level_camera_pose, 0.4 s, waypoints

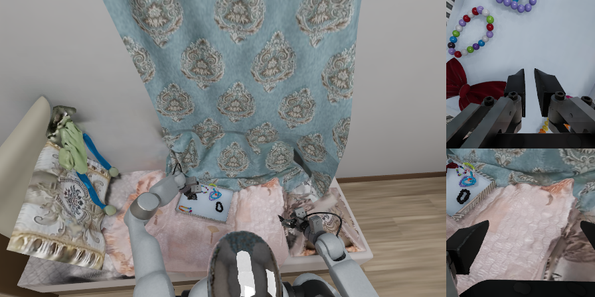R 322 1070 506, -31 58 76, 93 2 37, 98. L -177 1274 698, 27 95 14, 18 9 -98, 14. Camera 1345, 0 75 66, 100 0 0
R581767376469558576593502537098 L456819425527595514518509402014

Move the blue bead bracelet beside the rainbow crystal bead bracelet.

L466818427530593523530513406015
